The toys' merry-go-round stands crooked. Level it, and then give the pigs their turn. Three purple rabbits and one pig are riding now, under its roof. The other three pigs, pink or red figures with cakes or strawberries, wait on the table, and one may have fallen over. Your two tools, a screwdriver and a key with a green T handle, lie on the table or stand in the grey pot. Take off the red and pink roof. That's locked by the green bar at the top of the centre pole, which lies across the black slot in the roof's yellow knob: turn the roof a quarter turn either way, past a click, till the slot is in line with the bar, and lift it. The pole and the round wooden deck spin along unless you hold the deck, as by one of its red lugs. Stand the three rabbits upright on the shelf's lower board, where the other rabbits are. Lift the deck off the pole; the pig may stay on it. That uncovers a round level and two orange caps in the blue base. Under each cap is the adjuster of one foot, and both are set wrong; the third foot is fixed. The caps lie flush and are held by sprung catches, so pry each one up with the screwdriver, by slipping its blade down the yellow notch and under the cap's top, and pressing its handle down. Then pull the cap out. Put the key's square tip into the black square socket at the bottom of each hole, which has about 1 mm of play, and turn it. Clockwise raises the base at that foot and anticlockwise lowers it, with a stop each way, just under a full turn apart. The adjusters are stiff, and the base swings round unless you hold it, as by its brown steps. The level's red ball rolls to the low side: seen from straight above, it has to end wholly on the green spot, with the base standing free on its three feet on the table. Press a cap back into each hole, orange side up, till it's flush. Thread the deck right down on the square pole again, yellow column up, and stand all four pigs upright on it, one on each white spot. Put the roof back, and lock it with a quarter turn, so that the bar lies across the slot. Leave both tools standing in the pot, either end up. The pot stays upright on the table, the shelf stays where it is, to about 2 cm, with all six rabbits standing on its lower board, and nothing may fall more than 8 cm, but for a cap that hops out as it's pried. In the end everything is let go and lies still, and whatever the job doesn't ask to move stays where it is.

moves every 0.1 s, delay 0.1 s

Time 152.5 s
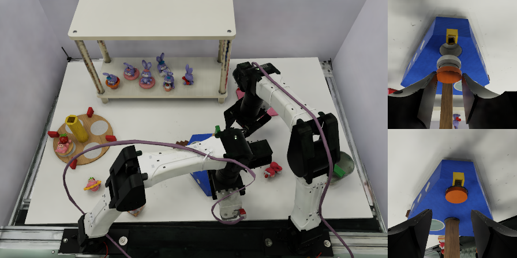C558 R537712378496600502563504423055 L519707339494600500402494482035

hold
hold
hold
R498508500501500502500 L491497492500492500490
R496515500502500503500 L480493483500484501490
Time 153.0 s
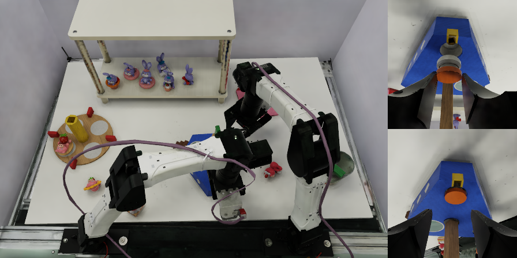C558 R537712378496600502563504423055 L519707339495600500402495481035

R497521498502500503500 L469492471501476499490
R497520497502500503500 L463484463502471495490
R496515499503500503500 L467492465504469490490
R495512501503500503500 L475506470505467486490
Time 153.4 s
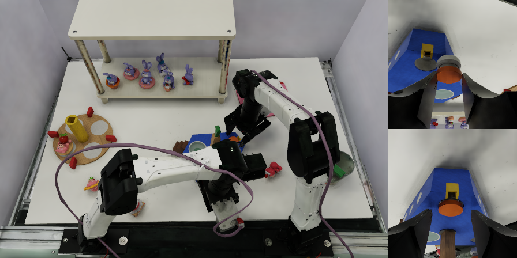C558 R538720376497600500564502423055 L507708329490600499409491461035

R495510500503500503500 L484526481503470487490
R496509498501500503500 L492538489502472489490
R496507497 L500534495502481491490
R496507497 L503528497502488492490
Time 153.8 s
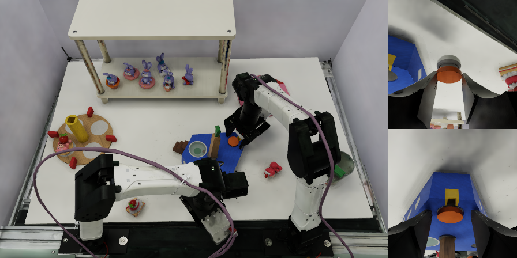C558 R537721376496600501564503423055 L498720323494600500421495439035

R497507497 L504517499501494493490
R497507497 L503512500501497495490
R496507497 L502507500500499496490
R496507497 L500506499500499498490
